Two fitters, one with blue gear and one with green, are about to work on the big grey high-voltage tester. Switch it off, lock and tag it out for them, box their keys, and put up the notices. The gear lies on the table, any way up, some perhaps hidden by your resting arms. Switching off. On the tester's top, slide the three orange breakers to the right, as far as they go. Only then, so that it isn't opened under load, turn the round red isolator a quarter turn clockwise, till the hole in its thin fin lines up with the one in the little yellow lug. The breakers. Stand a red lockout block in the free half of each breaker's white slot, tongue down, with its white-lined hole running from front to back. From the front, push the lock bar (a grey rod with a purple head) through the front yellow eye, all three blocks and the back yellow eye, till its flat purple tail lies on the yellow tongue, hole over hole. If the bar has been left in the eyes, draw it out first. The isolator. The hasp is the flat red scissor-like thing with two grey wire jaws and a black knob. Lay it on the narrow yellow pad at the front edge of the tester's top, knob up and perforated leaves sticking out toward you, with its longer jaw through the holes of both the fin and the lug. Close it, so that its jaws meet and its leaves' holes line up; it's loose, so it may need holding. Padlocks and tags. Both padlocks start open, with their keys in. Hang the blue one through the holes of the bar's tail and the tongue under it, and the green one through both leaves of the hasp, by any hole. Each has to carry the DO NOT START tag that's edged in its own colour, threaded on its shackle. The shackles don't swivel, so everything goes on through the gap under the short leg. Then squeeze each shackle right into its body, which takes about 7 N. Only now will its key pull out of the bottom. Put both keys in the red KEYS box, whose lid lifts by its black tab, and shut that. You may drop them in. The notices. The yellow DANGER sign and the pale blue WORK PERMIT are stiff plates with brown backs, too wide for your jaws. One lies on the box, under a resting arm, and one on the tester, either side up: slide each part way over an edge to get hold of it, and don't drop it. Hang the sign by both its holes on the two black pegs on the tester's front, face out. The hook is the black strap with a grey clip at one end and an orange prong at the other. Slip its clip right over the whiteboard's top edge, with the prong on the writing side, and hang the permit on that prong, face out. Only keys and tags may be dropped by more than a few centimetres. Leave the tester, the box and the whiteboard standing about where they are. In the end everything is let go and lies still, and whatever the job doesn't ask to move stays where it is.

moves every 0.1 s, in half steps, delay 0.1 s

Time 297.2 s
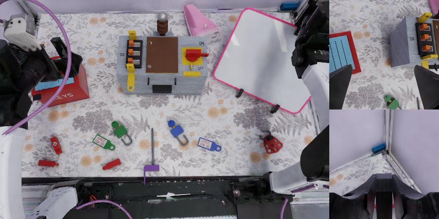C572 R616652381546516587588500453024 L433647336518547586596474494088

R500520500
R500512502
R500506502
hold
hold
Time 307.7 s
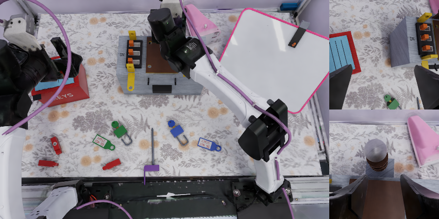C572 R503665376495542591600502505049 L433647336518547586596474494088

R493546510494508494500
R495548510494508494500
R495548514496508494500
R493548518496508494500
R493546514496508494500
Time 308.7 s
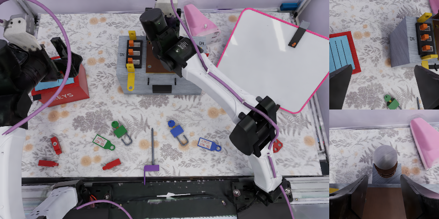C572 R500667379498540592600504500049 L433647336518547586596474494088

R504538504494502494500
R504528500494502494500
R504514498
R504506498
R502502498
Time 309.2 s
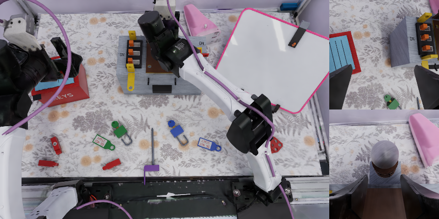C572 R500672379501542591600501499049 L433647336518547586596474494088

hold
hold
hold
hold
hold
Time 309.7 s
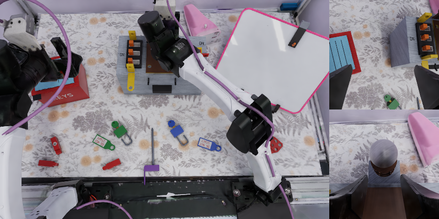C572 R500671379501542591600500499049 L433647336518547586596474494088

hold
R500512500
R500524502
R500528502
R500530502
R498522504
R498516504
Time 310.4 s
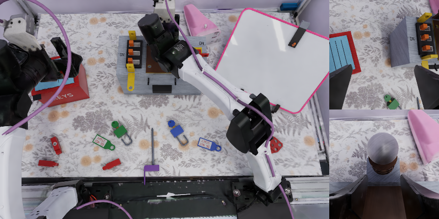C572 R501675379502544590600499499049 L433647336518547586596474494088

R498510504
R498508504
R498504504
R498502504
R498504494
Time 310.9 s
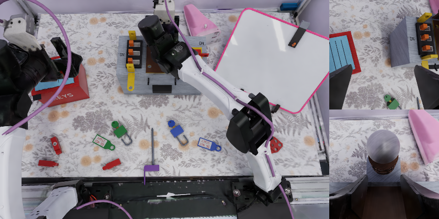C572 R500676379501543590600499499049 L433647336518547586596474494088

R499504484
R500502474
R500496462
R499496454
R499498450496496500500
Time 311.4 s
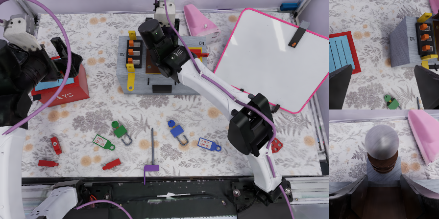C572 R500677378503540591600501497049 L433647336518547586596474494088

R499500448494496498500
R501500450494496500500
R501502450494496500500
R503502450494496500500
R503504450494496498500
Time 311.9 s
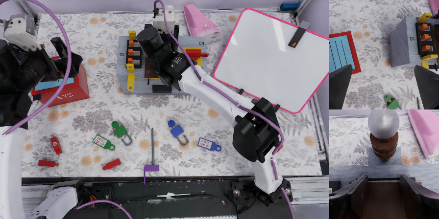C572 R500676372502540592600501497049 L433647336518547586596474494088

R503504450494496498500
R503504456494498498500
R505506458494498498500
R506506462494498498500
R506506464492496497500
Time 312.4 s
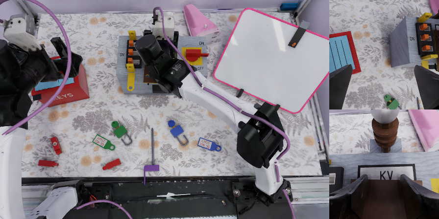C572 R499676367502539592600502497049 L433647336518547586596474494088

R506508468492496497500
R508508474492496497500
R508508476492496495500
R507508478492496495500
R507496484492496495500
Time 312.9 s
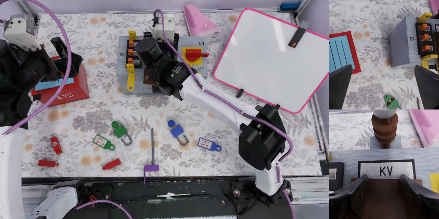C572 R499676365502539592600502497049 L433647336518547586596474494088

R507484490492496495500
R506474498492496497500
R504462504494496498500
R494458504499500512500
R488464499505504522500
R490484495503504518500
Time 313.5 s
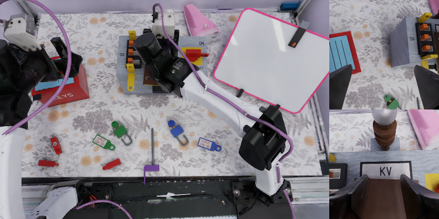C572 R499671365502541591600503496049 L433647336518547586596474494088

R494488498501502514500
R496486498501500508500
R498486498502500506500
R498486498
R498486498
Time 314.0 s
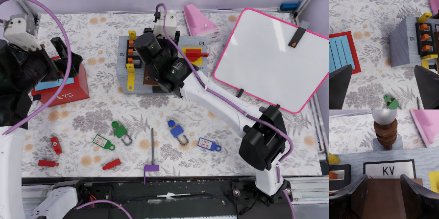C572 R499672364502541591600508495049 L433647336518547586596474494088

R498486498
R498486498
R500486500
R500486500
R500486500
R500488500
R500490500
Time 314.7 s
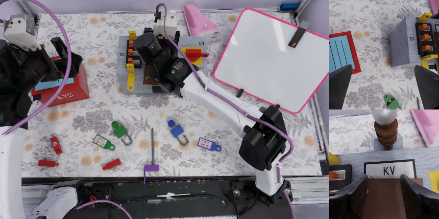C572 R498671364501541591599509495049 L433647336518547586596474494088

R500494500
hold
hold
R491498491503504512500
R483496481506508524500
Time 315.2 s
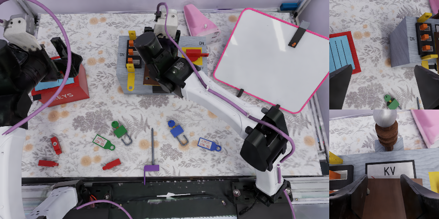C572 R498670364501541591599510495049 L433647336518547586596474494088

R476496470510512535500
R472496466511514541500
R476494468515516543500
R482494475515518545500
R489494477515520543500
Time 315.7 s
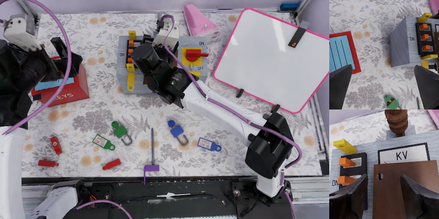C572 R493671356496538592595529493049 L433647336518547586596474494088

R489488479515520545500
R491486479515520543500
R491488477513520543500
R493486480513518543500
R495488480511518541500
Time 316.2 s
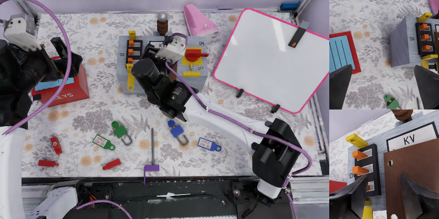C572 R491670351494532594587549489049 L433647336518547586596474494088

R497490478511518541500
R500490476511516541500
R502492474511516541500
R504492474511516541500
R504490474511516543485
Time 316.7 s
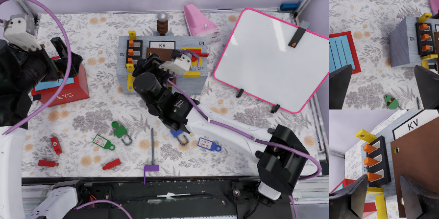C572 R489669345492527596573567487049 L433647336518547586596474494088

R506490474509516543485
R508492472509516545488
R510492473509516545500
R512494471509516545500
R514496469507514545500
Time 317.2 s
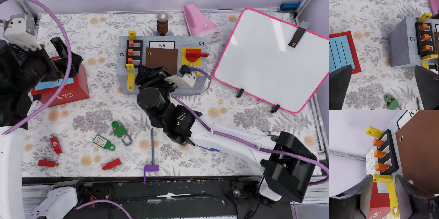C572 R488667338491522597554583486035 L433647336518547586596474494088

R516500469507514547500
R518502469507514547500
R522510471505514544500
R524516471505516542500
R530526474503516540500
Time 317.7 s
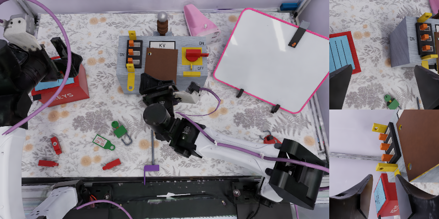C572 R490667331490517598531594487035 L433647336518547586596474494088

R536534476503518540500
R539540482502518534500
R541538489502518530500
R537532492502518524500
R532528494503516520500
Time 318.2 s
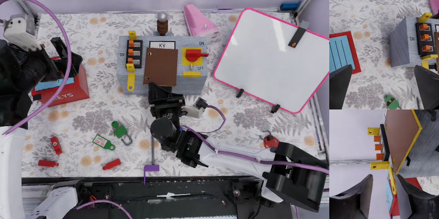C572 R496674326493515599510598485035 L433647336518547586596474494088

R526524496503514514500
R524524498501512510500
R524526500501512508500
R524530498500512506500
R524532498500512504500
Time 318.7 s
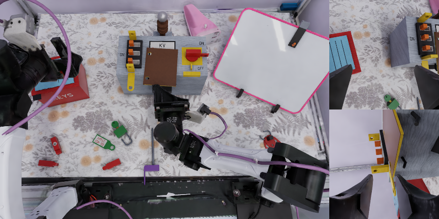C572 R498675325496514599500599486035 L433647336518547586596474494088

R524532498500510502500
R520530499500508498500
R516528499500508496500
R512522501500506496500
R512522501500506496500
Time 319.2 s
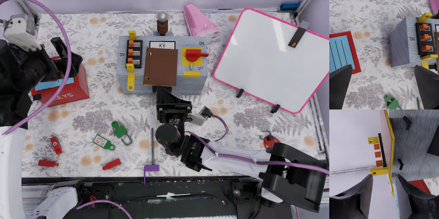C572 R500676325497514599497599486035 L433647336518547586596474494088

R512522501500506494500
R512524501498506494500
R510524501498506494500
R506520500498504494500
R504520500498502494500
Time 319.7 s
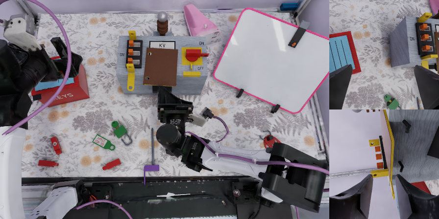C572 R501677325499513599497599487035 L433647336518547586596474494088

R500518500
R498510500
hold
R498496500
R498496500
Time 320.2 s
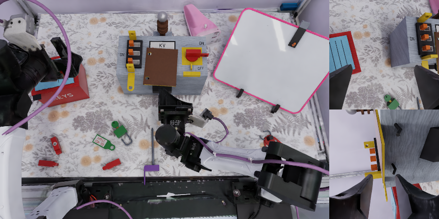C572 R501679325501514599499599486035 L433647336518547586596474494088

R498496500
R498496500
R498496500
R498496500
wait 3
R498498504504502500500
R495498508510504501500
R493500516518508501500
R493504522524512500500
R496502526522510499500
R502490530520510501500
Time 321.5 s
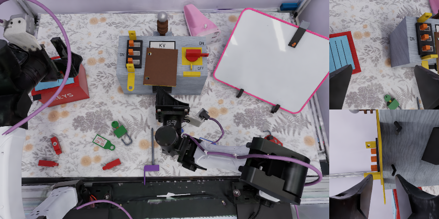C572 R499683327503506600501600494035 L433647336518547586596474494088

R506478524514506505500
R506474524510504507500
R506480528506504504500
R504488530
R502494530
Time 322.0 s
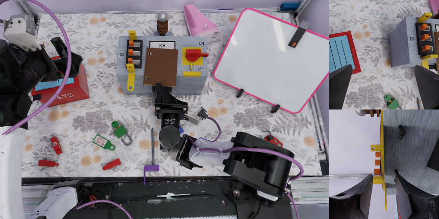C572 R500680330506500600498600500035 L433647336518547586596474494088

R499500522
R497502522
R494500524
R495500522
R493502518
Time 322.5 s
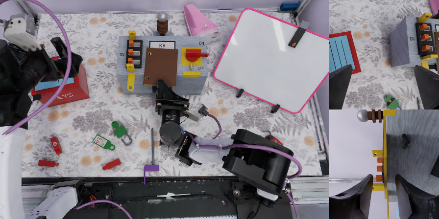C572 R501679333508500600498600500035 L433647336518547586596474494088

R491504511
R489504509500494498500
R491504509500494498500
R491502509
R494502508
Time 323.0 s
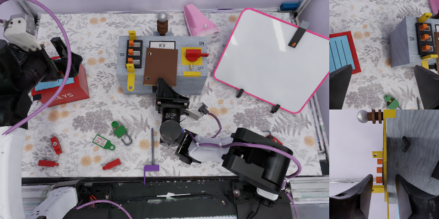C572 R501680334508500600498600500035 L433647336518547586596474494088

R494498506
R496498502
hold
hold
hold
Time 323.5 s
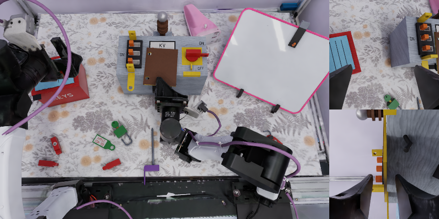C572 R500679334506500600499600500035 L433647336518547586596474494088

hold
R502502500500502500466 L508498503502506502460
R502502500500502500466 L518494503504510504460
R502482496500502500477 L538488508507522510460
R503462492 L557484512511532517484
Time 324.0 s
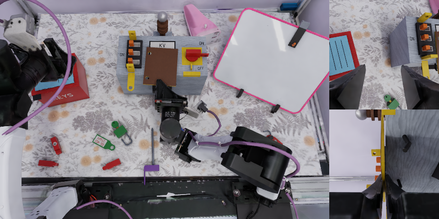C572 R499680334506500600499600500004 L434647336519547586596474492045

R501440478 L575476515515544521488
R504420466 L583468517519550523500
R507400482498494500497 L587458518524552526500
R506394502494486494497 L589456514526552526500
R512410531485476485497 L592456510528554526500
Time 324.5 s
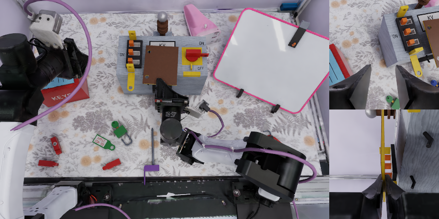C572 R500671332505501600500600499004 L447645337534545582594485469034

R513432547477466479497 L592456508531554524500
R525464550470458474497 L594456506531554522500
R526488538462454473497 L594456502533552522500
R531496520457452479497 L596454498535552520500
R536492508453452485497 L597454494535552520500
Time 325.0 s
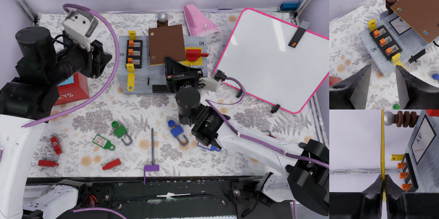C572 R507659344488516598515598486004 L466640337555540574579505439034

R548478495452454495497 L595454490535552518500
R559466488452456503497 L593454490537550518500
R542470477462466506497 L571464492529540514500
R538466464463468512497 L567464488529538512500
R539464452463468516497 L567464486529536510500
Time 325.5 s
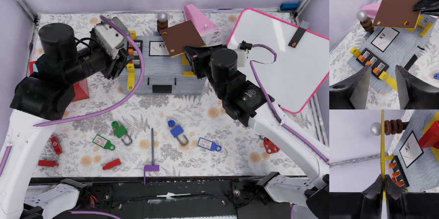C572 R521654349473539588521592466004 L480635335569536563560522423034

R537462454467472518497 L565466486528534508500
R551442449471476522497 L569464480528536508500
R548432439472478524497 L567462480530536508500
R542432433472478524497 L567462480528534506500
R539428424472478528497 L570462476530536506500
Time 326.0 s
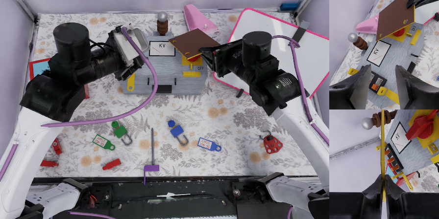C572 R530650344460552576519585452004 L490632332577533555544534417034

R539428420472480530497 L568464474530536506500
R536432414472480530497 L568464472530536506500
R532428408474480532497 L568464470530536504500
R526424403476482535497 L566464468530536502500
R524422399476482537497 L566466466530536502500
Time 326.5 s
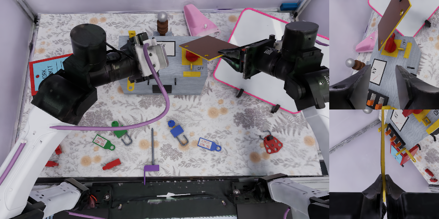C572 R541638334446556563510578439004 L503628327586529542525547416034

R511438419482484529497 L550470475524526502500
R507440420484484529497 L554466469526528502500
R501446424484486527497 L556466468526530500500
R505444426484488527497 L561466462528532500500
R502450440491490521497 L546474471522526499500
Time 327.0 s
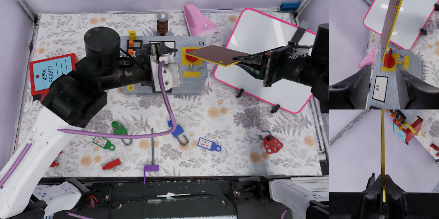C572 R546630324436554555502573431004 L512625321591526531511558419034

R495458448495492518497 L538476476520522499500
R491468455495492516497 L533476478518520497500
R492472461497492514497 L534474476518520497500
R494470466497494512497 L534476476516518497500
R496470468499494512497 L529478480514516497500
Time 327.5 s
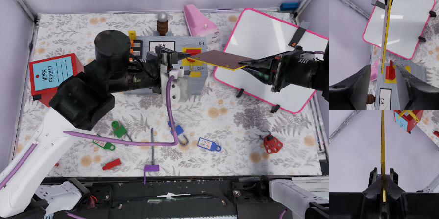C572 R547627320432552551500570429004 L517623317594524524503564424034

R494470470499496510497 L525478484512514499500
R494474474499496510497 L525480484512514499500
R494476476501496508497 L525480482512514499500
R493476478501496508497 L523486479510514499500
R493478478501496508497 L519488483508512499500
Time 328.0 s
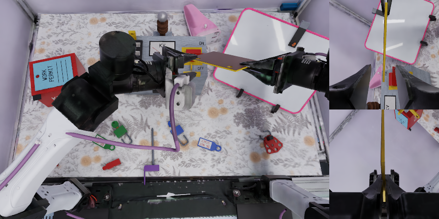C572 R547626319431551551499570428004 L520621316595523521500568427034

R493478478502496506497 L515488489506510498500
R493480480502496506497 L512490493504508498500
R495484486 L510490493504508498500
R496494494 L510490493504506498500
L510488493504506498500
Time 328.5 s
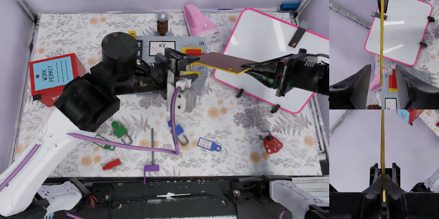C572 R546622316428548550498571429004 L521621315595523519498569428034

R500504504 L508490495504506498500
R500504504 L506492496
R502504506
R502504506
R500504504
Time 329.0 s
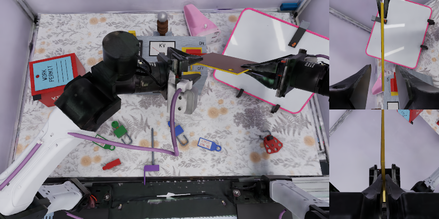C572 R546622316428548550498570429004 L522620314596522517497570429034

R500504504
R500504504
R502502504
R502502502
hold
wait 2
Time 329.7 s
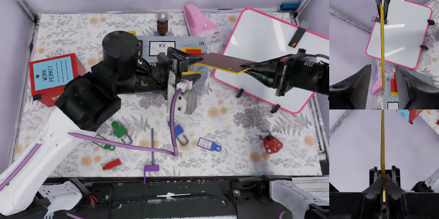C572 R546623316428549549498570428004 L522620314596522517497571429034

L510504505
L520506507498498500500
L529510510
L531510512
L519508513
L513502513498494498500
L511500511498492498500
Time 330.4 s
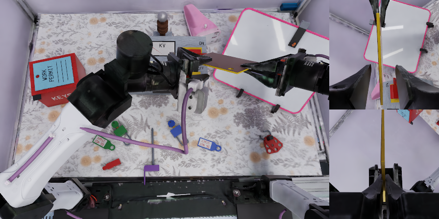C572 R546623317428549549498570428004 L528622315596522515495570429034

L513500509498492498500
L517502509496494500500
L511504511496494500500
L509502511496492500500
L509506509496492500500
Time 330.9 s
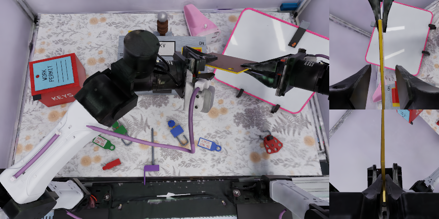C572 R546623317428549549498570428004 L531621315597521515495571430034

L508504506496492500500
L505504508496494500500
L499502510496494500500
L497500508496494500500
L497500508496494500500
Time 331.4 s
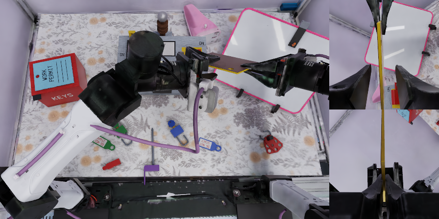C572 R546623316428549549498570428004 L532622315596521515495571430034

L497500508496494500500
L497502508496494500500
L498504506
L498504504
hold
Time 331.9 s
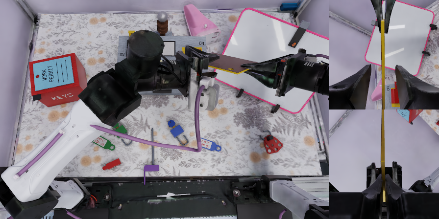C572 R546623316428549550498570429004 L532622316596521517497570429034

hold
hold
hold
L500502500500500500467
L500502500500500500467
